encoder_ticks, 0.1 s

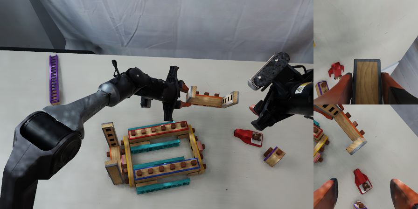R joints 5 74 -70 8 59 -44, 325 -242 297, 55 15 -82, 64 -71 30, 56. L joints -22 131 -98 -59 36 -63, 443 -82 123, 27 -72 -65, 89 -8 46, 31. Camera -7 -9 758, 55 3 -83, 5 -100 0
2103,2885,1246,2139,2719,1547,56,1799,3536,930,1372,2459,1335,31

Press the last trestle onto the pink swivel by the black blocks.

2114,2950,1233,2167,2697,1329,57,1799,3536,930,1372,2459,1335,0
